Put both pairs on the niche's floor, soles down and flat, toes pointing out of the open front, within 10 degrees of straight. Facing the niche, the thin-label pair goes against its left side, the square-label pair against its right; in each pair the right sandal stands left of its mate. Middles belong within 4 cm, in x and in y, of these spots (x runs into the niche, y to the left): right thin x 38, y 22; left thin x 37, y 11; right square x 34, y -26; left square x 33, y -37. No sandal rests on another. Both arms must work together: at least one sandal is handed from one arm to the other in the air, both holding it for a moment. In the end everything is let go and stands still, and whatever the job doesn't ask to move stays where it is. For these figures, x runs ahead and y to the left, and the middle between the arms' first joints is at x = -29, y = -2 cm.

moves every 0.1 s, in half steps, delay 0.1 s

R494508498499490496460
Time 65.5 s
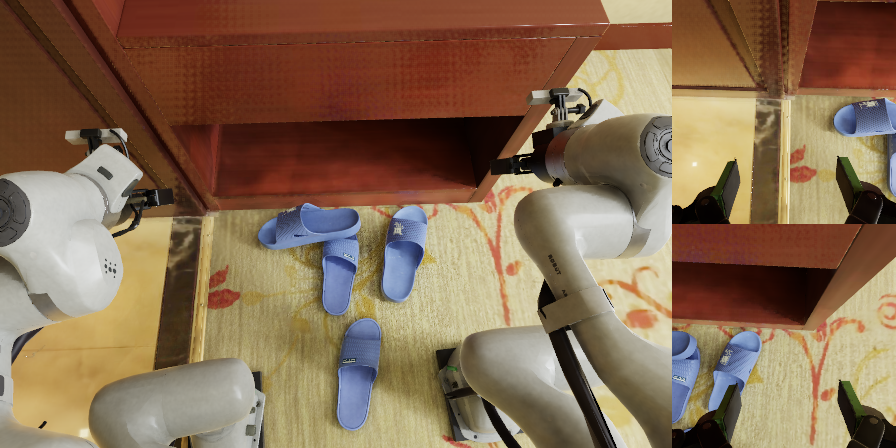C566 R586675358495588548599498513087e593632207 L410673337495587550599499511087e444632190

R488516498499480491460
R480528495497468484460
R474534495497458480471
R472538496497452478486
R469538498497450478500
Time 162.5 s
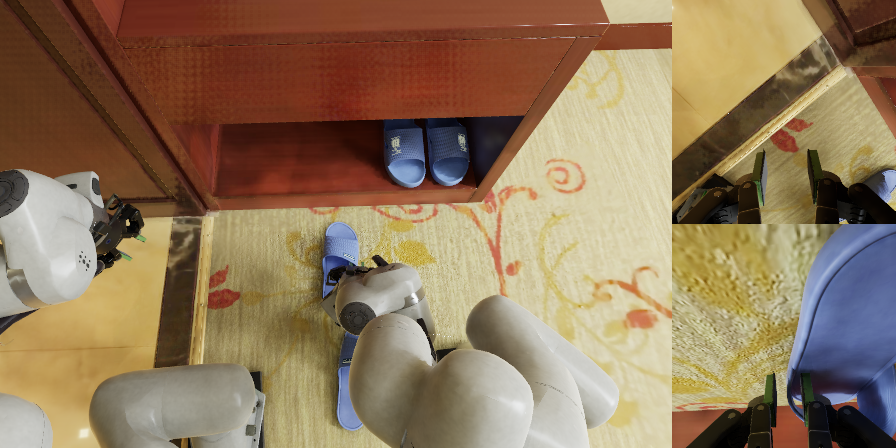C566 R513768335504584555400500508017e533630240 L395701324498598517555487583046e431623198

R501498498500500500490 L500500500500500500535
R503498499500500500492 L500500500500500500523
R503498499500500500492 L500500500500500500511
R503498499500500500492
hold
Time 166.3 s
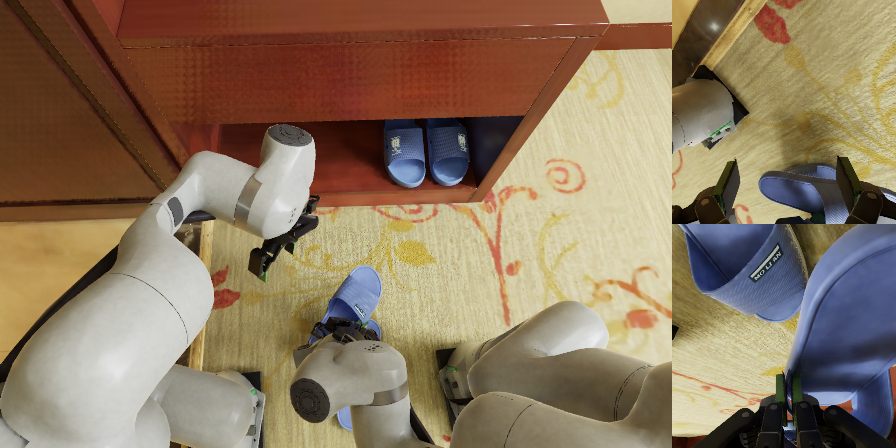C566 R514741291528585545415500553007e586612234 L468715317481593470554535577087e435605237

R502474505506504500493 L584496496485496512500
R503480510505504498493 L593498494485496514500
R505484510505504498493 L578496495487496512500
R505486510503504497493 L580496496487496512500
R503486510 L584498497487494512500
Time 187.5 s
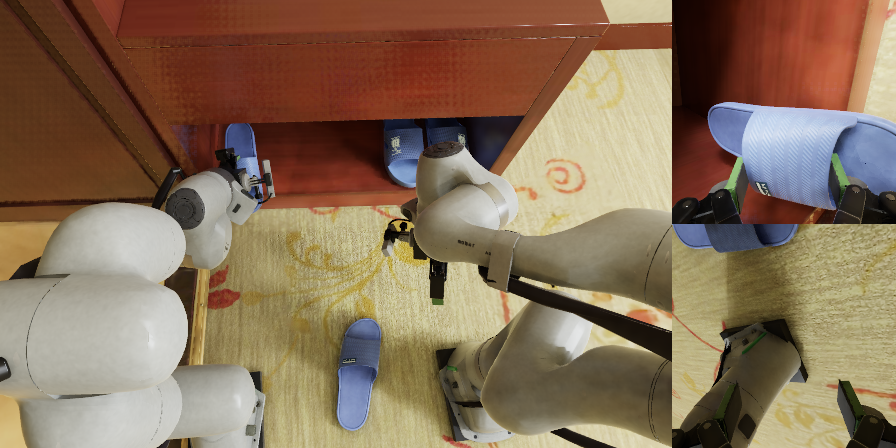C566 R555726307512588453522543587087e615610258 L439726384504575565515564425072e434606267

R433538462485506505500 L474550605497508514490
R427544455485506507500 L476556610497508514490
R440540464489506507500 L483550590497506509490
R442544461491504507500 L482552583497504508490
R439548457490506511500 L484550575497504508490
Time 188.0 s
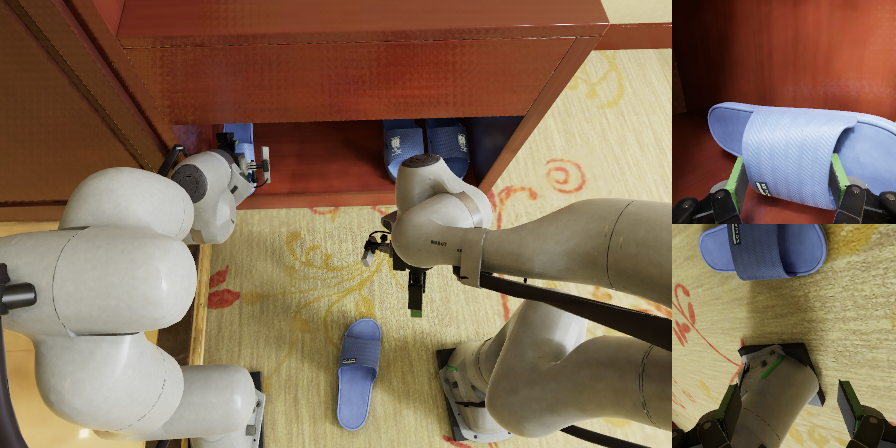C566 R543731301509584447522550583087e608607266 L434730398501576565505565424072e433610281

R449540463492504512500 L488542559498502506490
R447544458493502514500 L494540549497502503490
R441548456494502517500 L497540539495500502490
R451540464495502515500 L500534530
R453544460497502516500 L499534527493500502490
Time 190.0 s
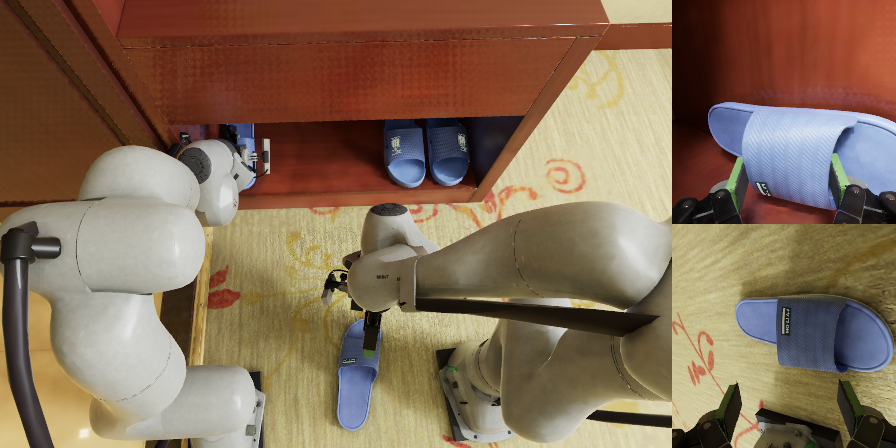C566 R518745282493582443514557581087e592604276 L432738407501578562502562422072e432615292

R504516501 L499522515
R504516501 L499516510
R504514501501504504500 L498510506
R504514501
R506510502
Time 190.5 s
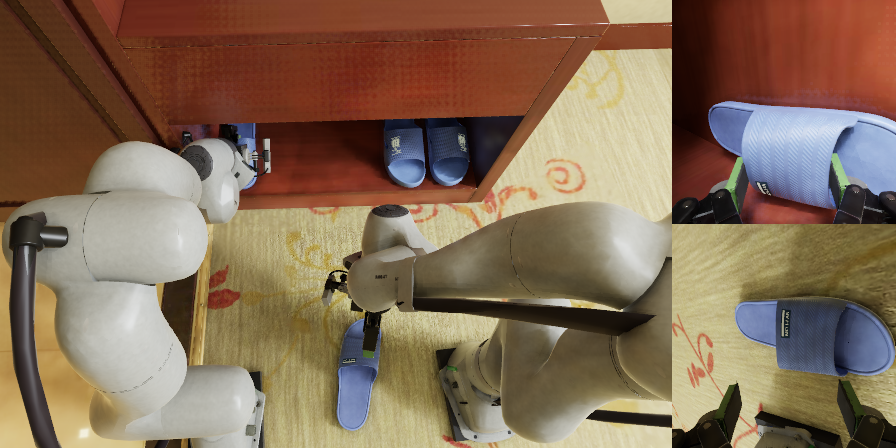C566 R518747282492582443514558581087e591604276 L432741409501579561502561421072e432617295

R505504504
R502500505
R499498504
R499496502
R498496499
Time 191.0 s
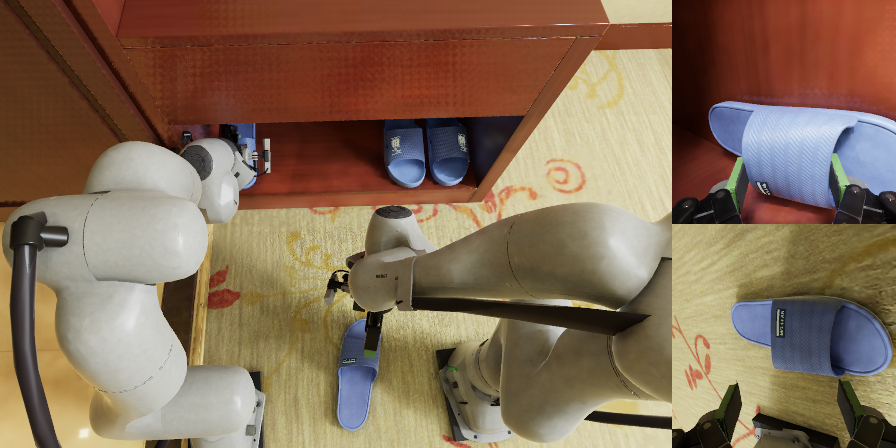C566 R519748282491582443514557581087e590604276 L432741409501579561501561421072e432617295

hold
hold
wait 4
L503498497500500500515
L503498497500500500515
L503498497500500500515
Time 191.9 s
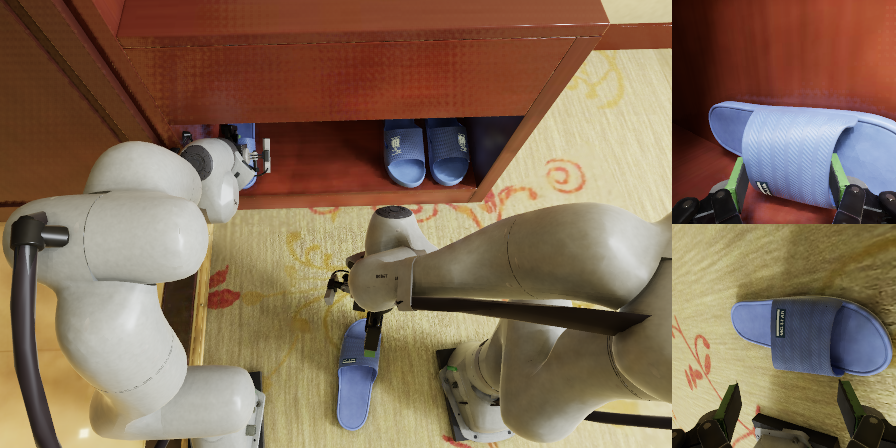C566 R518748282491582443514557581087e590604276 L432741409501579561502561421073e432617295

L501498496500500500512
hold
L497498497
L497498497
hold
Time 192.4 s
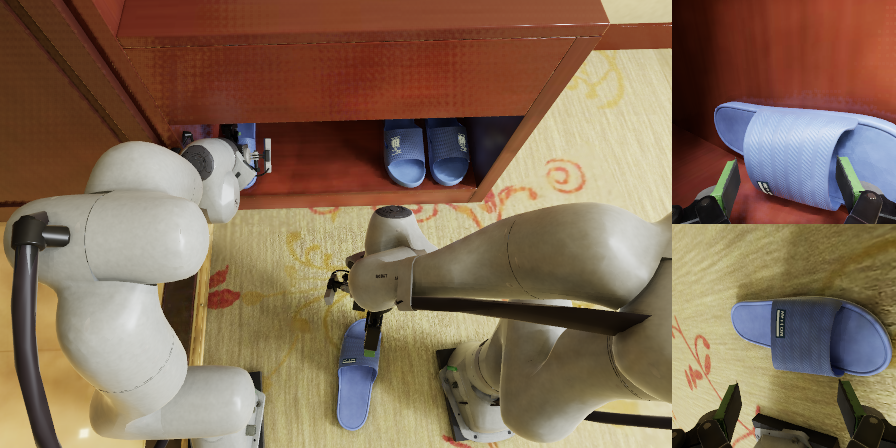C566 R518748282491582443514557581087e590604276 L432741409501579561502561421087e433617295

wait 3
R499530497 L499488496
R497560497 L499478496502500501500
R497570497 L499476496
R505590493 L500470489504500501500
R508596490504496495500 L499470485506500500500
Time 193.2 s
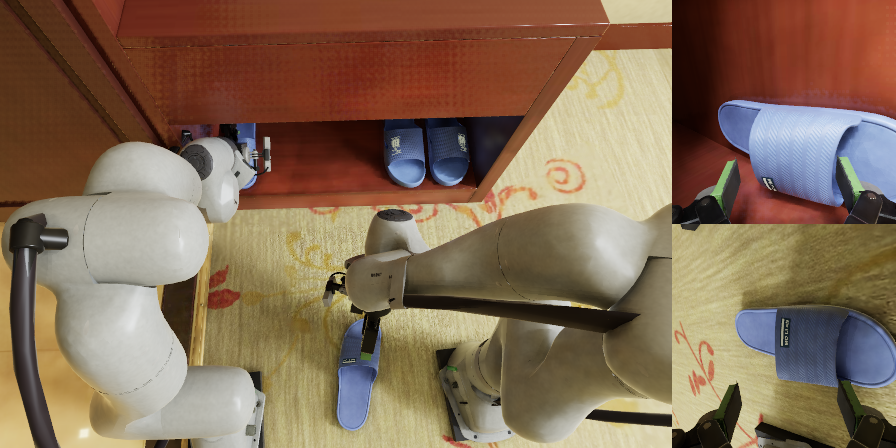C566 R516750280487581442514559579087e586604277 L432739409501578562502562422087e433616293

R506584489504496495500 L503464461500500500500
R505570491506494496500 L507458443496500499500
R501550496506494496500 L512462417485502501500
R499536497506496496500 L516468400476504502500
R497528497505496498500 L519472390469504504500
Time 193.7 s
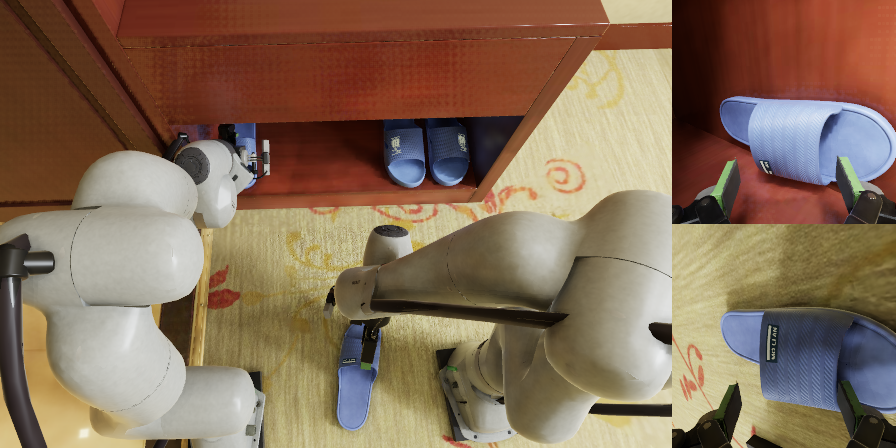C566 R517760276489580441514560579087e573605278 L433735402501580560501560420087e433612286

R501524498505498498500 L517476415478504503500
R503526497505498498500 L510480417478504503500
R505530498505496498500 L503488412475504504500
R507532498505496498500 L505494402470508507500
R509534499505496498500 L504490421477508505500
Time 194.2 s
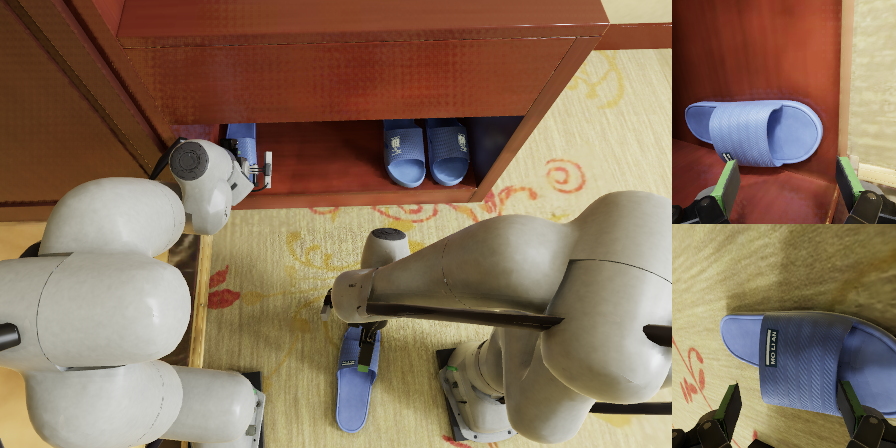C566 R515760275488580442514560579087e571606278 L436733386500589545499545411087e434606270

R511534500505496498500 L499484419477510505500
R511536500506496496500 L496482414477512505500
R510536501506496496500 L493484404473512505500
R509534503506496496500 L495482424480510503500
R509530505505496498500 L491480423480512502500
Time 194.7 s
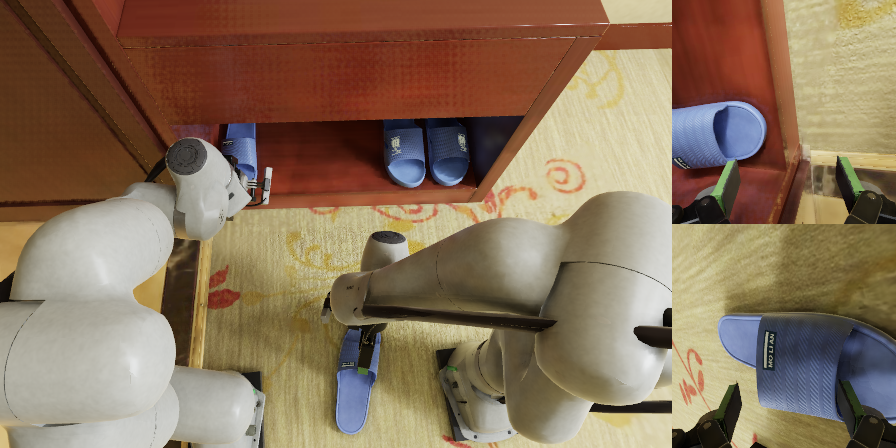C566 R515761274488580442514560579087e570606278 L435733370499596529494528404087e432604258

R508528507505496498500 L486480419478512501500
R507526509505496498500 L481480409477514500500
R507526509505496498500 L487478428483512500500
R506524508505496498500 L480472429484512497500
R504518506 L473470427485510495500
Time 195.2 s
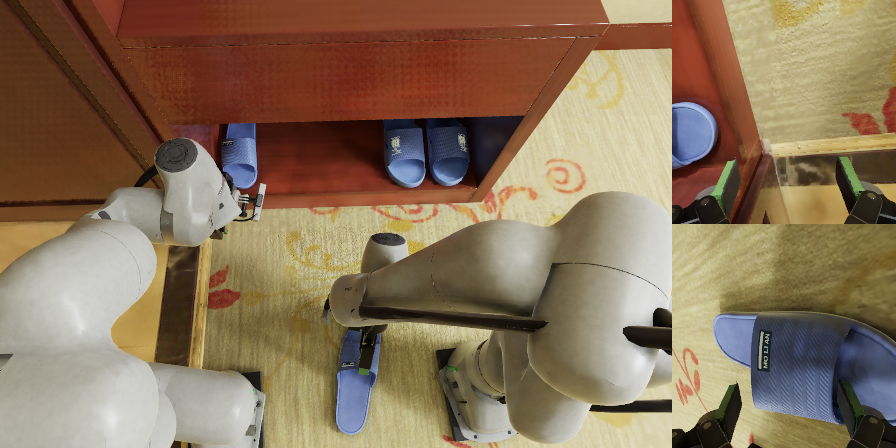C566 R516763274489581442514559580087e568606278 L432732355499599514489514402087e430604247

R502512505 L465466420483512494500
R499504502 L471470439487510493500
L462462446493508491500
R498494499 L450458451495508490500
R500494500 L436454448496506488500
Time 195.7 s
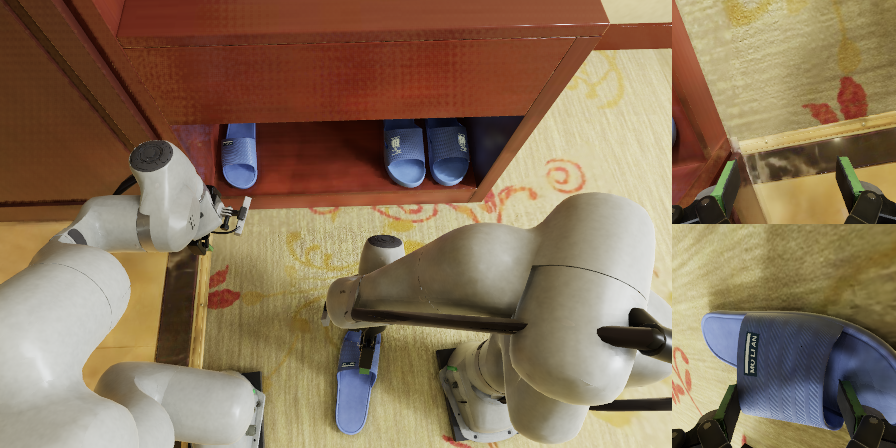C566 R516766275491582443513557581087e564607278 L426728342503600503486503401087e427606236

R500494500 L444458459497506490500
R500494500 L437454467501504490500
R500494500 L431450474504502489500
R500494500 L418444475506502489500
R500494500 L428450483505502491500
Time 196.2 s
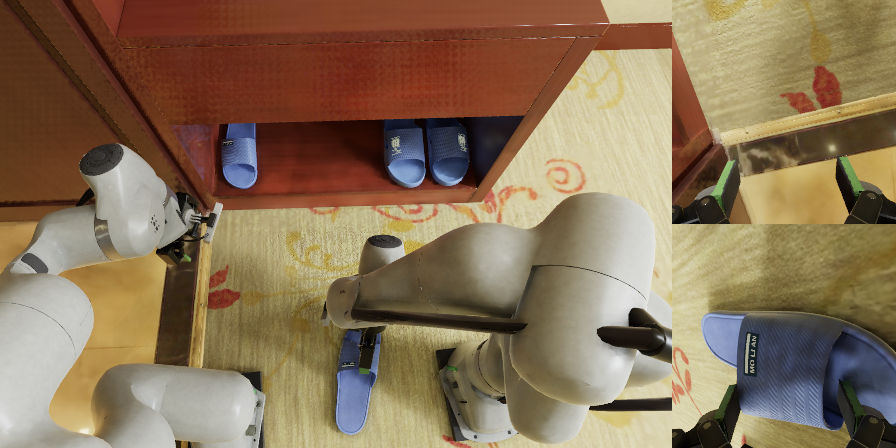C566 R516766275491582443513557581087e564607278 L416723334511599500485501401087e425608227

R500494500 L423442490507500492500
R500494500 L417440494507498492500
R500494500 L408434497509496493500
R502496501 L420442499508498494500
R503498499 L417440501508496494500
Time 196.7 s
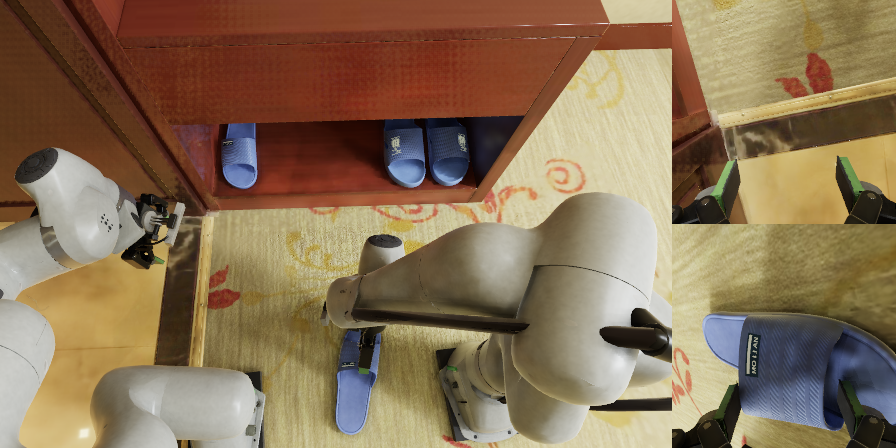C566 R516765275491582443513557581087e564607278 L404716331518598503488506401087e423610221

R504498499 L415438500508494494500
R505500498 L406432501508492494500
R505500498 L419440501508494496500
R504500499 L419438501508492496500
L417436501508488496500
